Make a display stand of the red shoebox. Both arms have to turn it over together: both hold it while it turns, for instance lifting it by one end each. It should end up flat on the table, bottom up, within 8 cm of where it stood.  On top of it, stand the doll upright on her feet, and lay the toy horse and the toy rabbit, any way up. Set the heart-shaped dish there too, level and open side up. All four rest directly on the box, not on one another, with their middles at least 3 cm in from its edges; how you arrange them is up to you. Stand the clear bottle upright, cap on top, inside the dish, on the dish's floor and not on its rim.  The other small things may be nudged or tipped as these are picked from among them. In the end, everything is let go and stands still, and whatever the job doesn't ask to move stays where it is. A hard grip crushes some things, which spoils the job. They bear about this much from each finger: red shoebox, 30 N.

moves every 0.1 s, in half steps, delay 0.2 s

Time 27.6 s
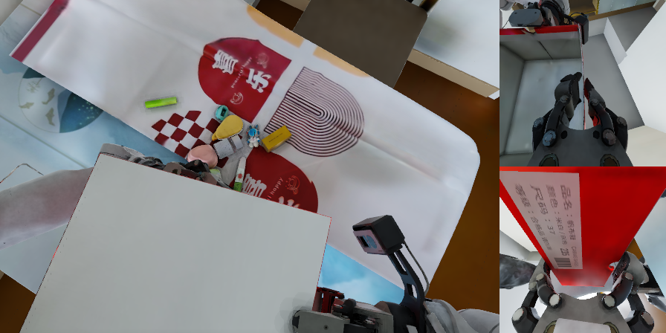C577 R501598235402501520501600500119e570598144 L489608267584452475526496597004e376608241

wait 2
L501500497500502500540
L501500497500502500540
L499498503499500498529
L499498503499500498510
hold
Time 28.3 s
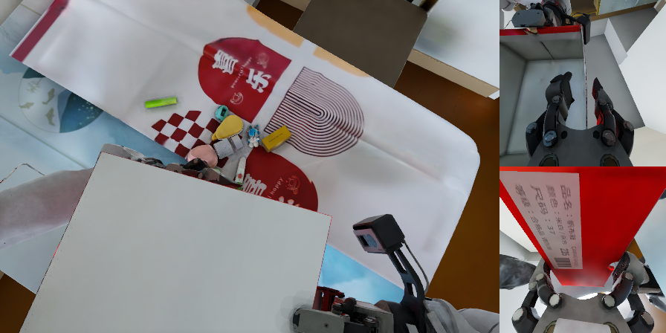C577 R501598235402500520500600500119e570598145 L489608266584452475527496596038e376608241

hold
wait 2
L494510502
L489520504
R511494496 L477542507503498501500
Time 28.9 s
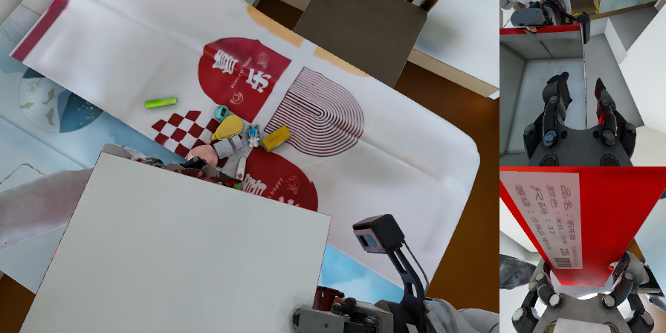C577 R501598235402501520501600500119e570598144 L488608266583451475527495596043e376608241

R521488494 L467558509505496502500
R545480489500504500500 L459562512512490504500
R563476486500506500500 L455556511517488504500
R551484488 L465538510512492504500
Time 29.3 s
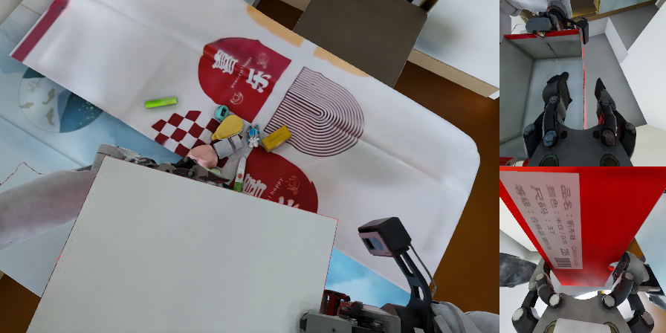C577 R504597234402500520500600500119e571597143 L483616268584452474525492597043e376609240

R552494490500510500500 L470528510515490505500
R562500484500512500500 L467522509519488505500
R574504481500514500500 L461524509521488505500
R548502490500510500500 L476514505512492502500e484504487
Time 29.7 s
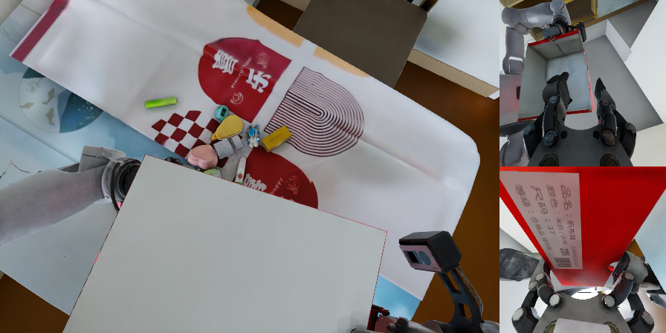C577 R514595231403500525500600500119e573594138 L476623270587457475518480596043e374608239

R544516491499516498500 L475516508514490503500e483504485
R554526489500522500500 L465520510521486505500
R557530486497522499500 L463522510521488505500
R546542492497526499500 L463522510524488506500
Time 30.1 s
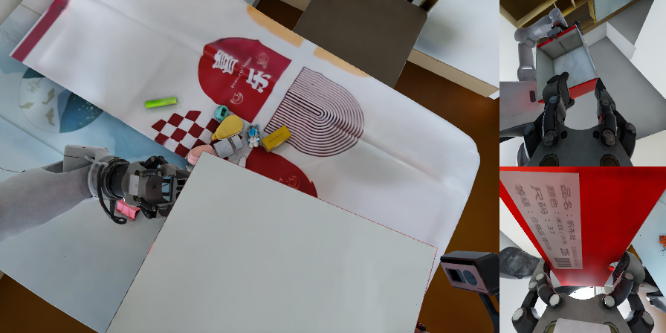C577 R525597229406500535500600500119e574592130 L471626271589462477511468594043e370608237

R540554499498532501500 L461526511528484506500
R525542497496522501500 L471518509519490505500
R516546498497522499500 L484516504518492508500
R519556505499532498500 L486518508528490511500
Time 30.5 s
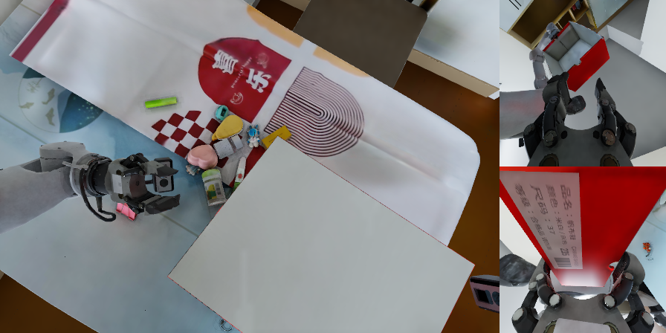C577 R535606229415501552501600499119e574590120 L464630273593468479504452588043e366606236

R513550499496522500500 L488514507519492510500
R510550498496520501500 L494512507519494510500e484494491
R518558508500532500500 L496514506529492512500e482492492
R511550500496522500500 L495508509521492509500
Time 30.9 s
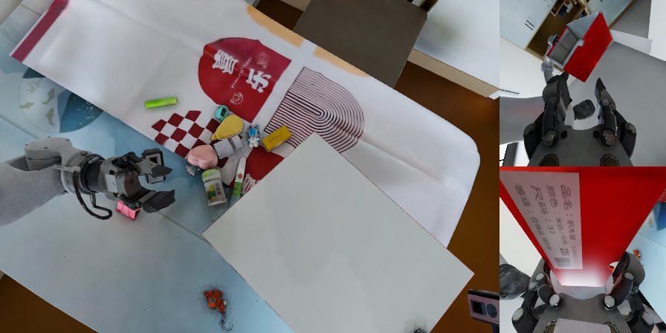C577 R538615230426502567501600498119e573589115 L462633274595478480503439579043e363603236

R509550496496520501500 L496510506519494510506
R520556507500532500500 L496516506527492513506
R509550501498522501500 L496510506521494509500
R506548498498520501500 L495510504521494511500
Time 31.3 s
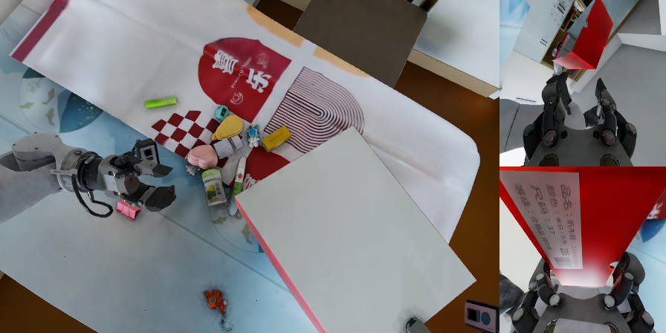C577 R543625232441502581501600498119e572589111 L462636276598488482504427568046e360602235

R517556506500532500500 L496516506527492515500
R506548500496520501500 L493508505519494510500
R503546501498520501500 L495510504519494510500
R519556510500532500500 L497516508529492512500
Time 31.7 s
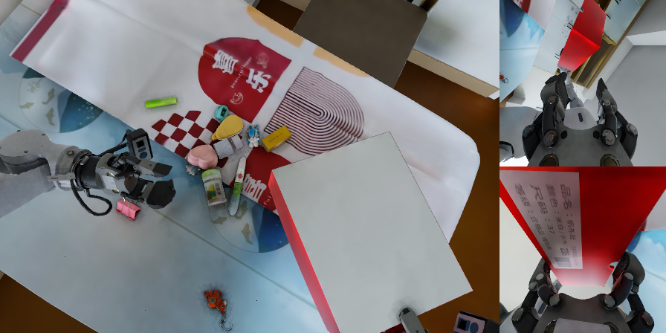C577 R546637232458504591501600496119e570592110 L461638277599500486507416554048e356598235

R505548502499520503500 L496510506521496509500
R505548502498520501500 L495510504519494510506
R520556507500532500500 L497514508527492513506
R507548502499522503500e478538500 L494510502519496510500
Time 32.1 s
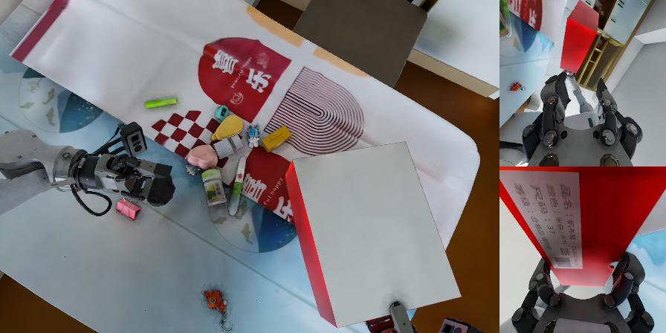C577 R550646234474504597501600496119e568596110 L461640278599508491511409541049e354595234

R499550503499514503500e475542503 L495508504521494509500
R511558506500518500500 L496514506529492512500
R506548504500512500500 L496510501519494510500
R499546503500506500500 L496512501520494512505
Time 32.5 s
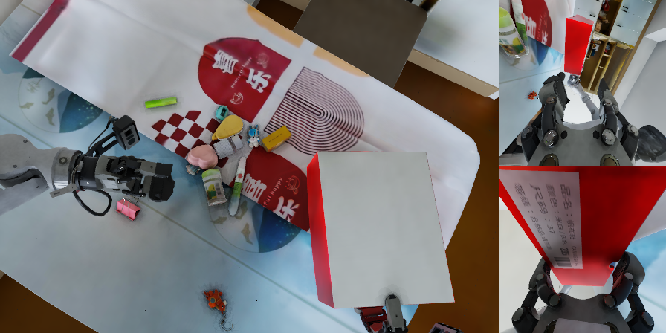C577 R553656235490504599500600496119e565604111 L460642280599517498517405525054e352592234

R501556502 L494516507529492514505
R498558501 L493516509532496515506e489490494
R496544501e472536511 L493518509531500518500e493494494
R497524503e477526502 L494516517530506521508
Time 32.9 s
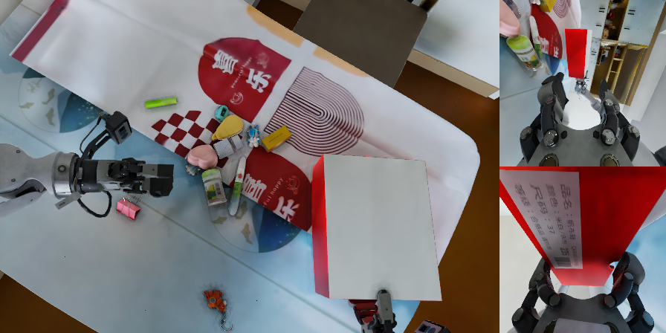C577 R554669235495505600500600495119e560611114 L460645282596527507526404504059e349588233

R501514502 L493516520528510521506
R501504502 L491512527528512521509
L491516525527512524507
L496508517516506513500
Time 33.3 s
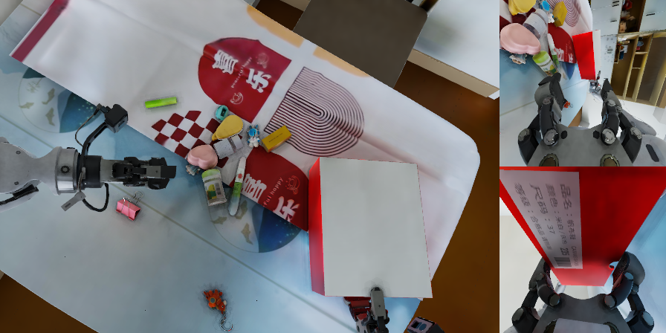C577 R553672235495505600500600495119e557615115 L459649284592538508539409485067e349588234

L496506512513506512507
L494512513517508515506
L497506514516508513500
Re491508493 L497506508509504507500
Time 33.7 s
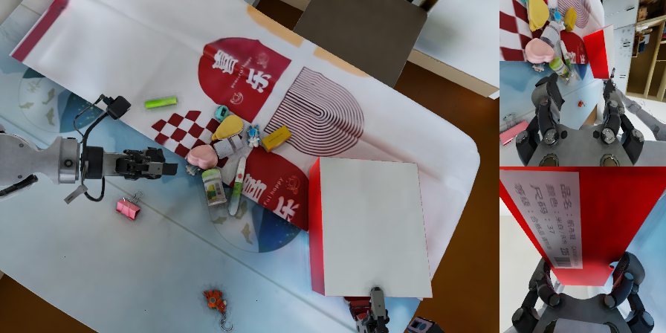C577 R553672235495504600500600496119e557615115 L457651288587548509548418470076e350587235

Re489508494 L498506507509504507506
L497508510511506511506
L498506512513506510500
L498504507509504505500
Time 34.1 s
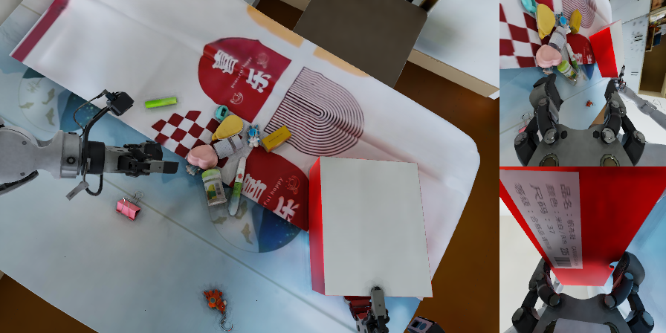C577 R553672235495504600500600496119e556616114 L457653290584553509553424461081e351587236

L500504504504502505500
L500506504507504506500
hold
hold
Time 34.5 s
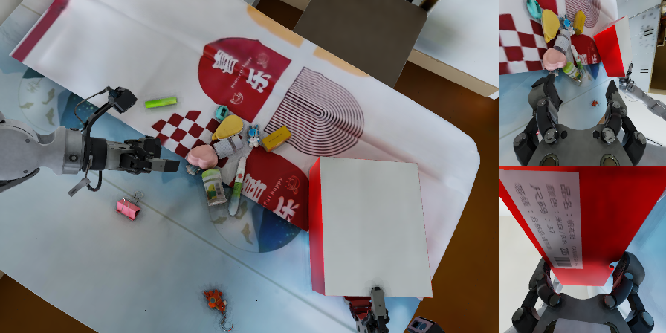C577 R553672235495504600500600496119e556616114 L456653292581558511555430454083e352587237

hold
hold
R500496500500500500514
R500492500
R501492491
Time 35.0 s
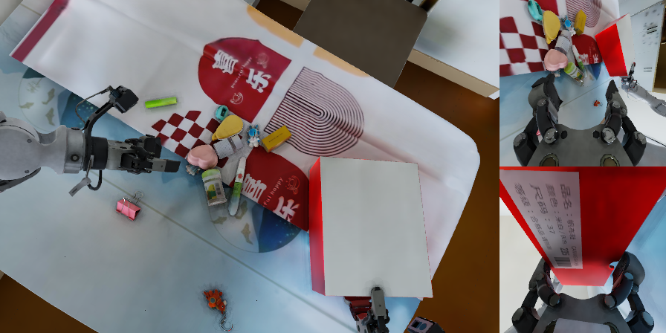C577 R553672235495505600500600495119e556616114 L456654292581558510555431454083e352587237

R502494484
R502496467
R503496454
R495496448500496494500e500482461
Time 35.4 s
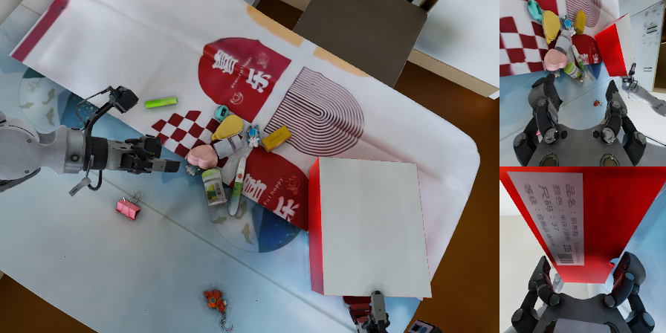C577 R553671232495504600500600496121e556614111 L456654292581558510555431453083e352587237

R485496452497492488500e501480463
R470494467497486482494
R460494481497482475494
R454490492495478472489
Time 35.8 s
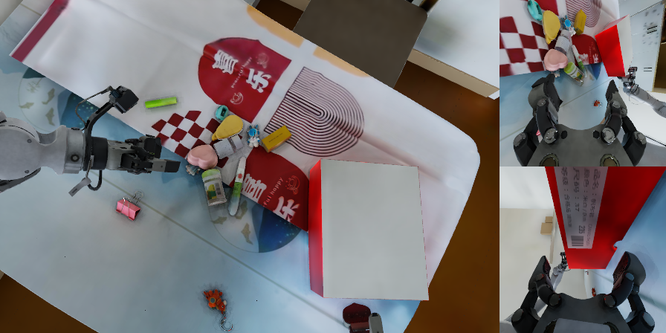C577 R550670224490506599507600495120e557611106 L456654292581558510555431453083e352587237

R448490495495476470492
R449488496496476469489
R449486496497476471493
R449486496497476471490
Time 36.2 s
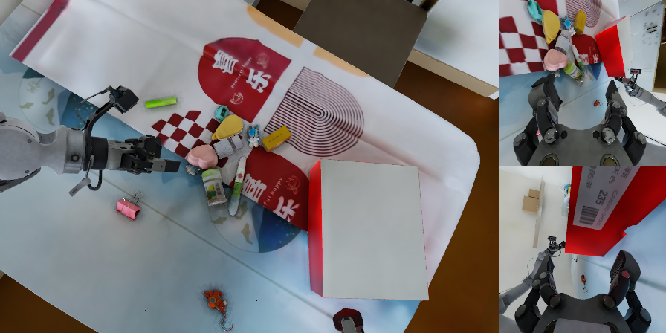C577 R539670222476513596529595494107e559607104 L456654292581558510555431453083e352587237

R450486498496476469494
R450486498496476469491
R447486497497476471493e505490496
R447486497497476471490e503492497
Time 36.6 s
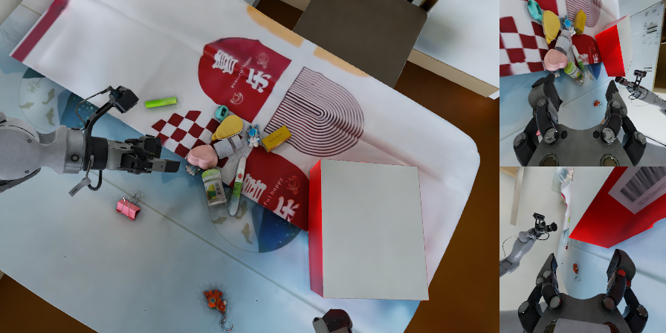C577 R528669221464524590551586498096e562603104 L456654292581558510555431453083e352587237

R447486497497476471493
R445486498497476471491
R445484498497476471493
R445484498497474471490
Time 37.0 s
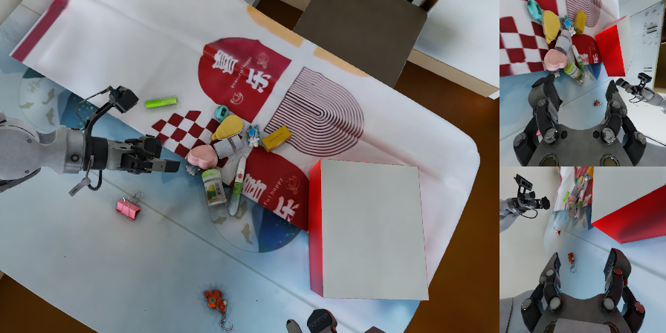C577 R515668219455538581571570507083e563601104 L456654292581558510555431453083e352587237

R445486498498474468493
R446484500499476470491
R442482499498476473494
R442488501497476471491
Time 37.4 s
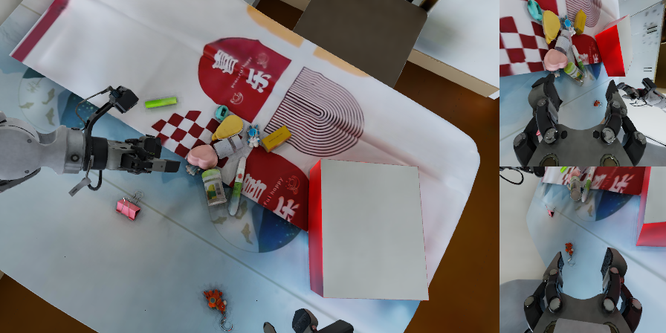C577 R506667218452550572582555517073e564601106 L456654292581558510555431453083e352587237

R441492504497474471494
R443500508498474473500
R446506511498476473500
R446512511497476471500
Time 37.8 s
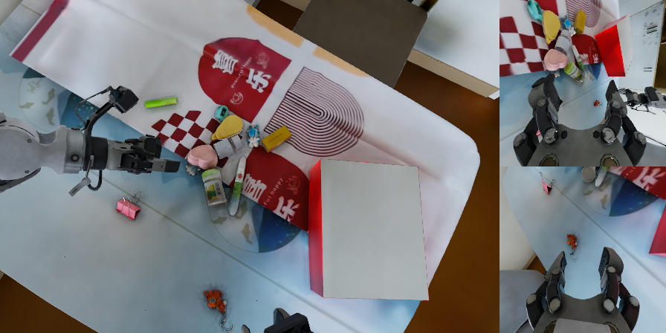C577 R495668217453564561588536530063e563606112 L456654292581558510555431453083e352587237

R445514513498474473500
R447514512499476475500
R458514512498480479500e473536552
R463510510498484484500e476528542
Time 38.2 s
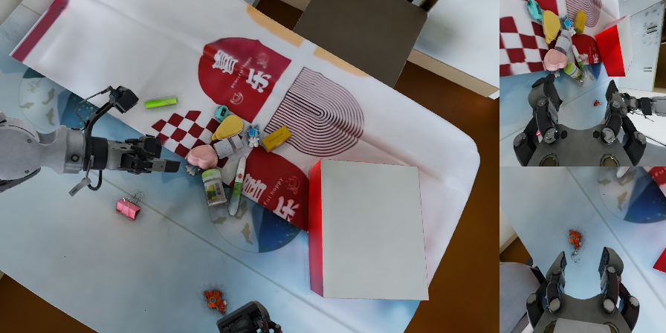C577 R485673218460577550587516546063e559614123 L456654292581558510555431453083e352587237

R479504506499492492500
R483504505502492493500
R486508503500492489500
R482506503498492490500
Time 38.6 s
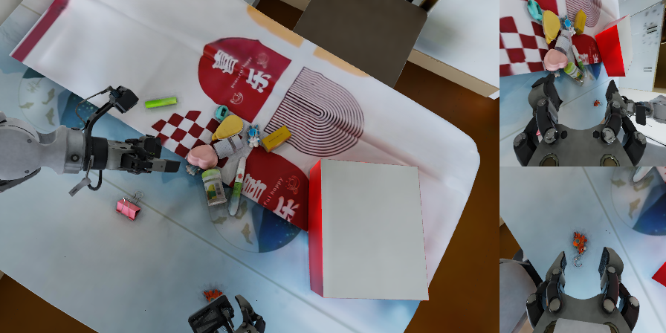C577 R480675219463581546584508553063e556619131 L456654292581558510555431453083e352587237

R484504504499492492500
R486506503499492492500
R493504503500496496500
R491502504500496496500
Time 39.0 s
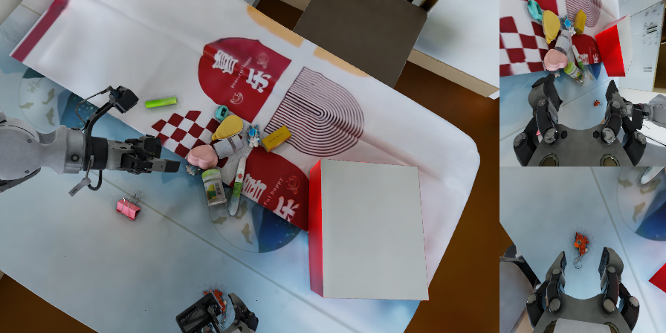C577 R478676219466584543582503557063e554620135 L456654292581558510555431453083e352587237

R490506502500494494500
R490504502499496496500
R496500501
hold
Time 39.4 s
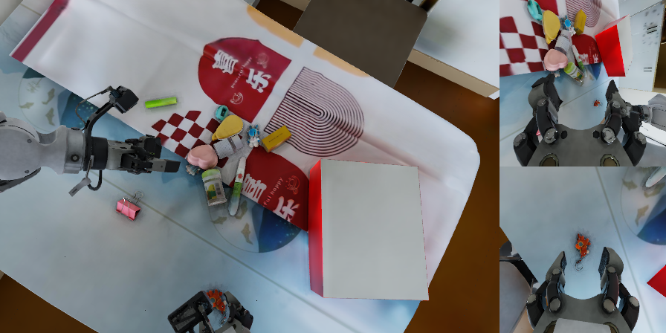C577 R476677219468585542580501560063e553621137 L456654292581558510555431453083e352587237

hold
hold
R499510503500498500500
R497518503499496498500
R492534507499496496500
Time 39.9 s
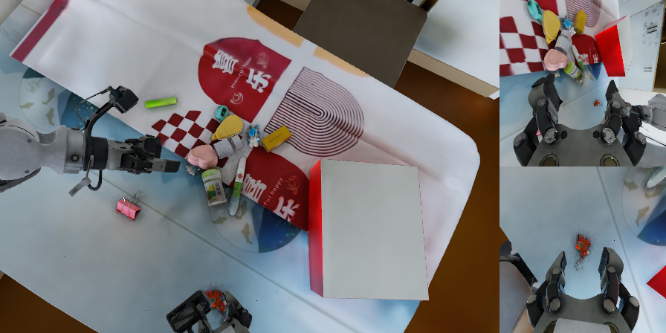C577 R476677219468585542580501560063e552621138 L456654292581558510555431453083e352587237

R487544511499496496500
R488544509
R491538506497498499500
R494526502
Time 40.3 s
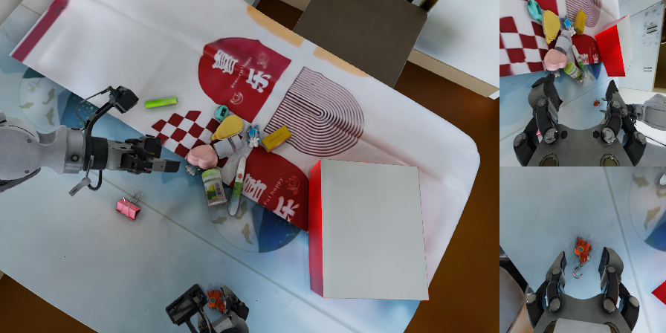C577 R475684221469586540579500562063e550623140 L456654292581558510555431453083e352587237

R496518501
R497508499500498500494
R499504496500498500494
R497502499500500500489
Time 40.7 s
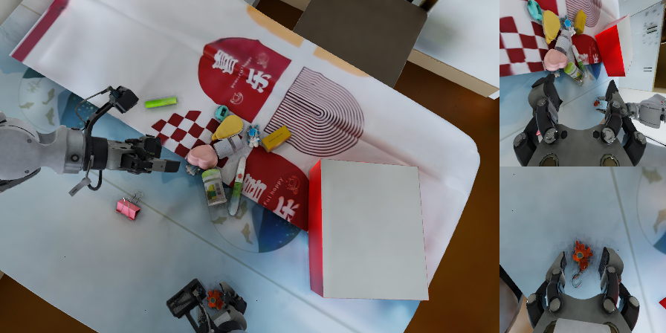C577 R474689222469587539578500562062e549624141 L456654292581558510555431453083e352587237

R500502500500500500489
R499502498500500500489
R499502498500500500489
R499500498500500500489
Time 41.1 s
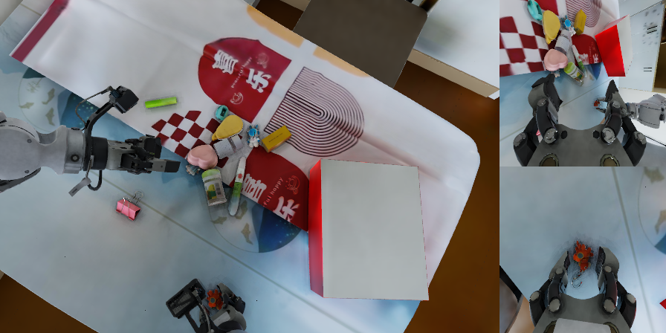C577 R474689222469587539578500562047e548624141 L456654292581558510555431453083e352587237

R500500500500500500489
R500500500500500500489
R500500500500500500489
R500500500500500500494
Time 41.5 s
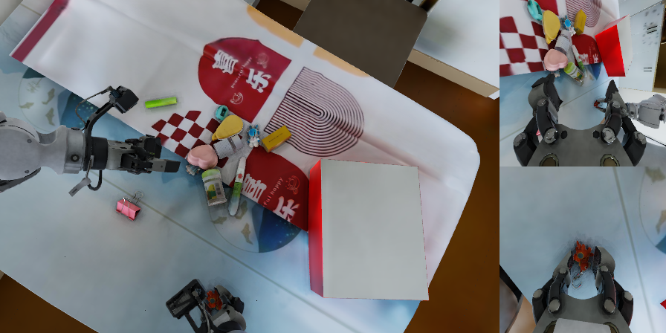C577 R473689222469587539578500562036e548624141 L456654292581558510555431453083e352587237

R500500500500500500494
R500490500500500500494
R500480500500500500504
R509458505
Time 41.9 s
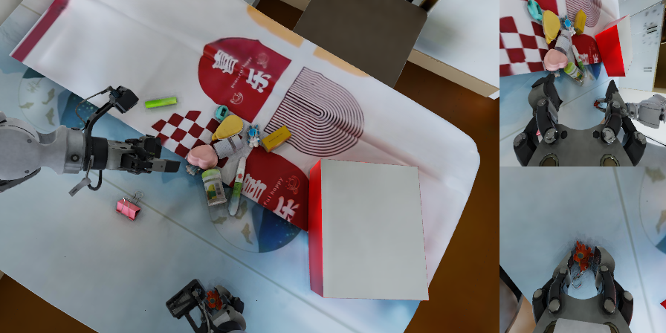C577 R473689221469587539578500562036e549624141 L456654292581558510555431453083e352587237

R517440510
R535438518503502501500
R547444520503504501500e522484489
R550456519e518486491
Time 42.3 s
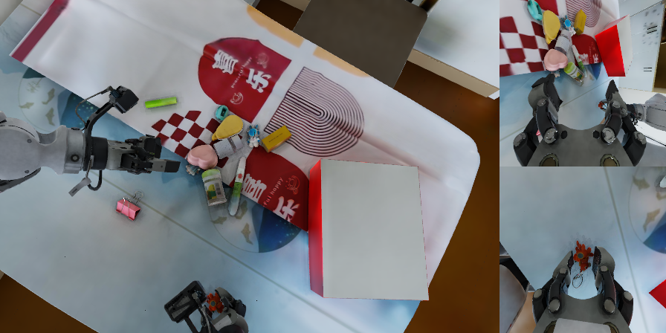C577 R475681222468587538578501563036e551622141 L456654292581558510555431453083e352587237

R550462519502504499500
R560464521502506499500
R569464527501506497500
R549474520
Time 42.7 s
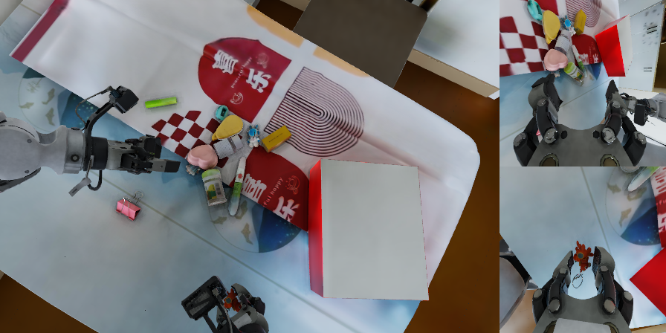C577 R485672225469586540580501561036e555619140 L456654292581558510555431453083e352587237

R549474520502504499500
R557472518500504500500 L501502502499500503500
R570466526501506497500 L501504504
R550476519 L503502503
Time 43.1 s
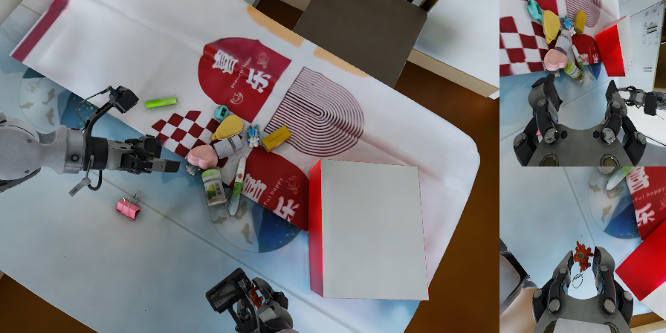C577 R495667228470586540581501559036e559615139 L456654292581558510555431454083e352587238

R550476519502506499500 L503506503500502506500
R557470520 L504510505501502508500
R570464526501506497500 L507508508501502508500
R550476519 L504508505500502506500
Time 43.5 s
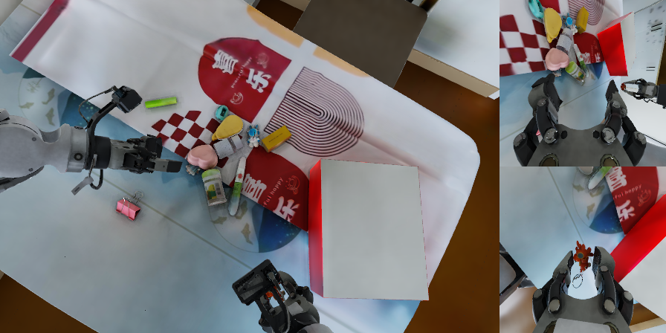C577 R505662232471586541582501557036e562611138 L457655292579560510557433453083e353588238

R550478519500504500500 L507510508501502508500
R561476519500504500500 L508518510501504514500
R577472526501508497500 L515516511501504514500
R549482515 L511508511501502508500
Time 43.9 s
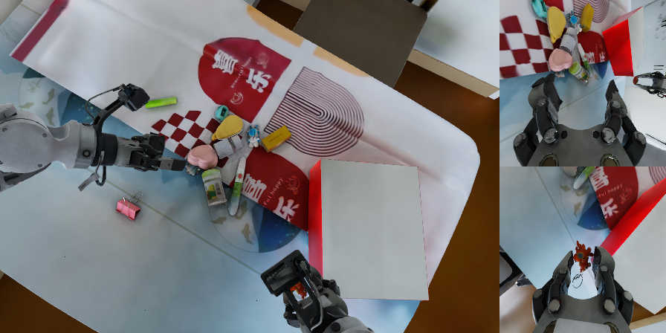C577 R515657236472586542584501555036e565608138 L458658294575566509561437451083e355589240

R552486516 L510510509500502511500
R562490516500504500500 L509518512500504515500
R580488522502508499500 L516518513501506514500
R551492514 L511512511502502510500
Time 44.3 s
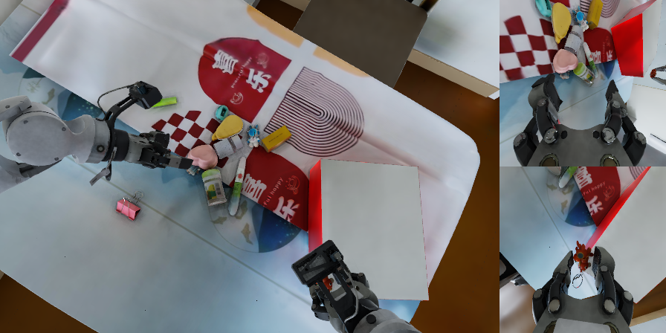C577 R528654239474587542585501552036e567605138 L460661296568573507565444449083e361592243

R551496514500506500500 L510510509500502511500
R562498516 L509518512500504517500
R576498519502506499500 L516518513502504516500
R553498514 L513510510502504510500
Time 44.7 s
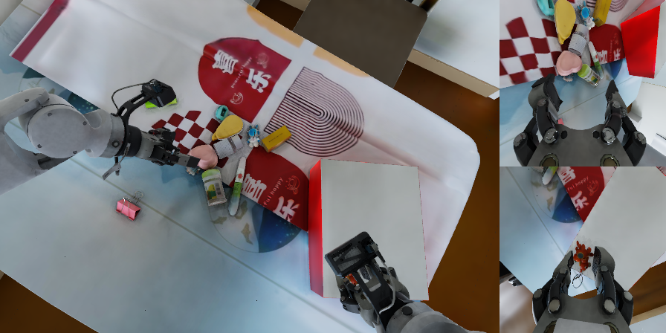C577 R538653242474587543586501550036e568603138 L462664297562579506569450447083e365593245

R553500514500504500500 L510512509500504511500
R562500516500504500500 L510518513502504516500
R568500518502506499500 L516518513502504516500
R540498514 L512510508500502511500
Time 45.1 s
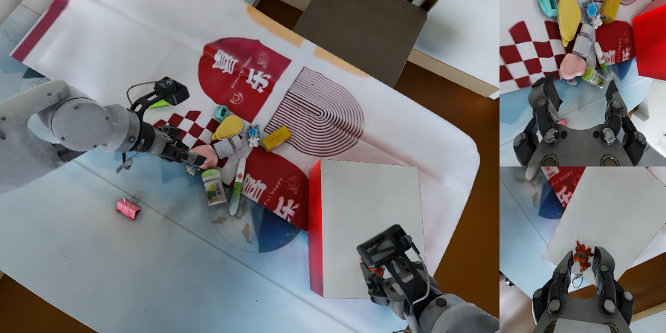C577 R550654244476587544588501548036e569601139 L464668300554584505572458445083e372594249

R530506510500504500500 L508510510500502511500
R528510511 L507516512501504513500
R529512508 L513514510501504513500
R520508507 L509510507502502510500
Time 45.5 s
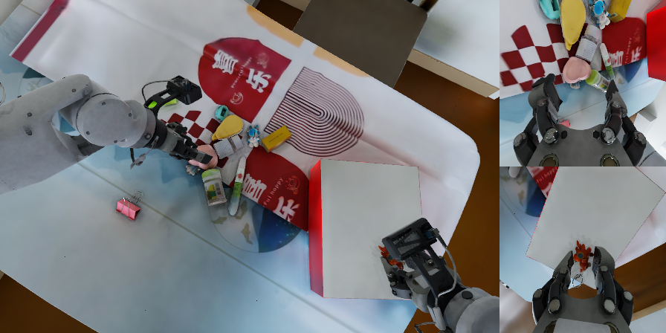C577 R560656246477587544589500546036e569601141 L466672302545589504574466442083e379595251

R509512505 L507506506501502508500
R501512504 L502508506500502506500
R501514502 L505506507500500506500
R501516502 L504506505500500506500
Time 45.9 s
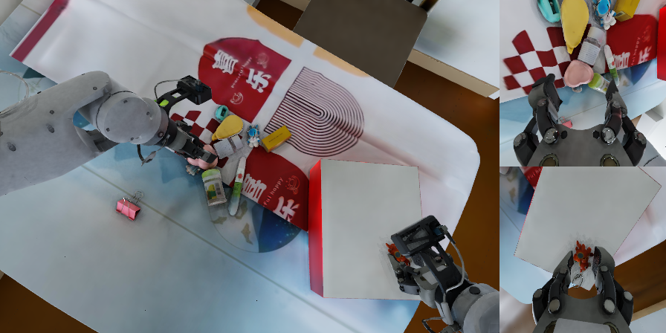C577 R562658247477587545589500545036e569601142 L467673303540592504575470441083e384595253

R498512501 L506504504
R498510501 L503504503500502504500
R498512501 L501506504500502506500
R498508501 L503502503
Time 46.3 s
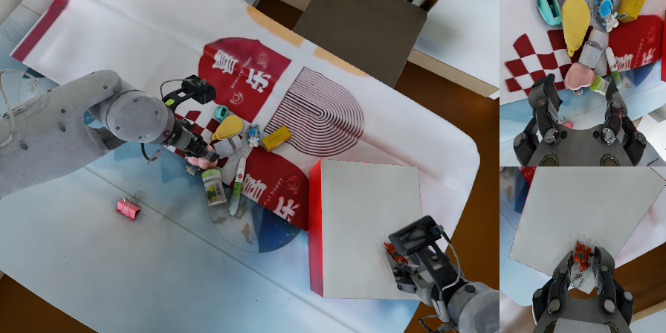C577 R563660247477587545589500545036e569602142 L468675304537593504575473440083e387595254

R498504501
hold
hold
hold
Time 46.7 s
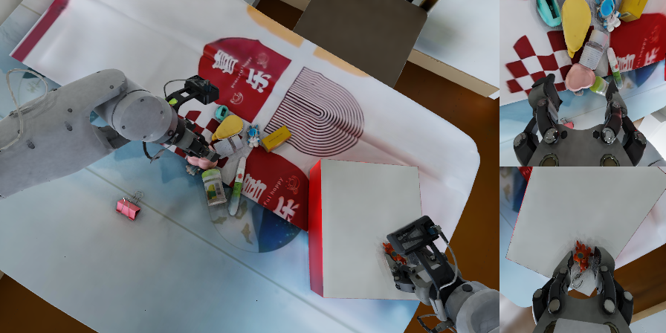C577 R563662247477587545589500545036e568602142 L469675304535594504575475439083e389595254

L499508498
L500516496498500501500
L501534491496500501500
L501546487494500500500
L501546487
L500538489
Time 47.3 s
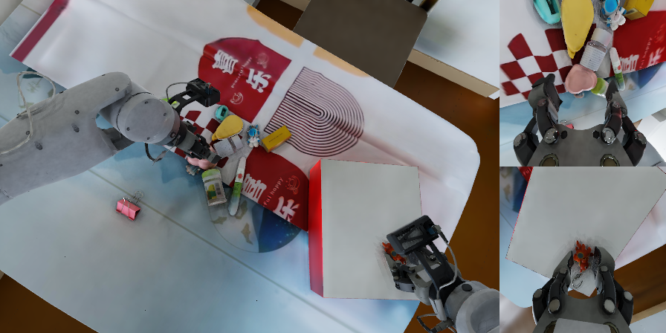C577 R562662248477587545589500545036e568602142 L469680303534594502576474440083e390597254

L501526491
L500518494
R500500500500502500527 L500508496500500500494
R500500500500502500527 L499504498500500500494
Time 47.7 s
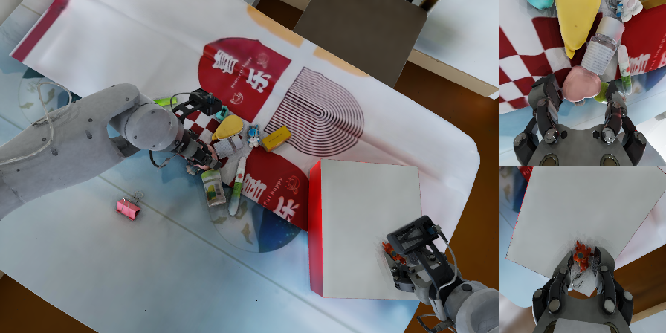C577 R562662248477587545589500545036e568602142 L469686301534594501576473440083e393599253

R499500498500500500518 L499502498500500500489
L500502500500500500489
L500502500500500500489
L500502500500500500489
